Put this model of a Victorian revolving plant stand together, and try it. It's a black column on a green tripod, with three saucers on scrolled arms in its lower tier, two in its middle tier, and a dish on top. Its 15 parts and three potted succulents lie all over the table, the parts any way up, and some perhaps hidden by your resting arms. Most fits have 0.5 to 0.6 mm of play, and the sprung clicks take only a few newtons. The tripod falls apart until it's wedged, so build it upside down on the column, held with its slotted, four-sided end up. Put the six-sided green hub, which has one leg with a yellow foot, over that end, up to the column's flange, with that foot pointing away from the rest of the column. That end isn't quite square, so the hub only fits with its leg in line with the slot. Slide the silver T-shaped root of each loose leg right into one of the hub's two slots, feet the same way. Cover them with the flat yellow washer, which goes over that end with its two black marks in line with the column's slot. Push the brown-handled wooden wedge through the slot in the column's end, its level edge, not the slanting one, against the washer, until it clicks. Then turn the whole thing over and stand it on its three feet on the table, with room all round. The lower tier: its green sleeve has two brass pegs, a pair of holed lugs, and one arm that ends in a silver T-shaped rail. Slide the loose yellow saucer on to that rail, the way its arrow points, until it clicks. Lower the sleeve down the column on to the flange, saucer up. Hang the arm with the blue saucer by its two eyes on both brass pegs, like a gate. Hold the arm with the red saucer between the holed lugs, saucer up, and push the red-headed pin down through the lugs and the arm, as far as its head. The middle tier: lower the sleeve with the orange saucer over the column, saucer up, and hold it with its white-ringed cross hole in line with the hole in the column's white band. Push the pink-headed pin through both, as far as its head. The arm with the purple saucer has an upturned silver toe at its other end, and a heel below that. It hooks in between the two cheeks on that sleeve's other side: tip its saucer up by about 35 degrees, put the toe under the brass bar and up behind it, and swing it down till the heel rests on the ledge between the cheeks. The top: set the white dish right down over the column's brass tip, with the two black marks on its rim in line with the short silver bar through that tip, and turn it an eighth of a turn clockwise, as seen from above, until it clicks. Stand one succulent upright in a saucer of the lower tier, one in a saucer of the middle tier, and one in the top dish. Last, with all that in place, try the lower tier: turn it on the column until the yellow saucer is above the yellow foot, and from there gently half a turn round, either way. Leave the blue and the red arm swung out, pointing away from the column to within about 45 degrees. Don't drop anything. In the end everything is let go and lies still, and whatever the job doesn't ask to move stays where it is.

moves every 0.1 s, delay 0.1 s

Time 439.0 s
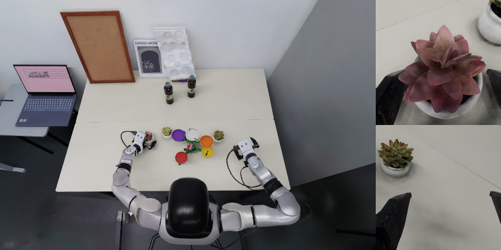C563 R571724337489555583585462536081e588676258 L451754355544551574586500449068e436704281

L500500500500501501460
L500500500500501500460
L500500500500500500460
L500500500500500500460
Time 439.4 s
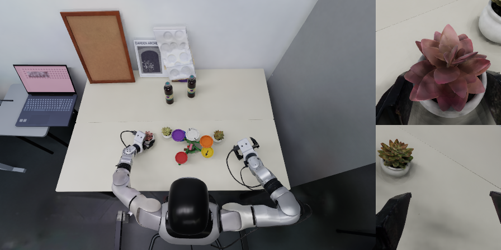C563 R571724337489555583585462536081e588676258 L451754355544551574586500449061e437704282

hold
hold
L500497500
L500494500
L499487500
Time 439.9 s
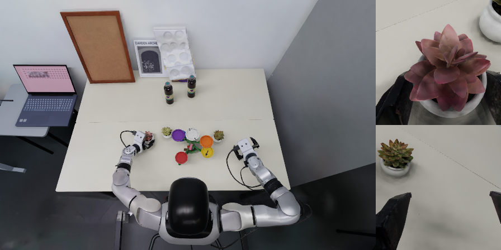C563 R571724337489555583585462536081e588676258 L450754355544552574586500449061e436703281

L500481501
L502475501
L502471501
L502478502
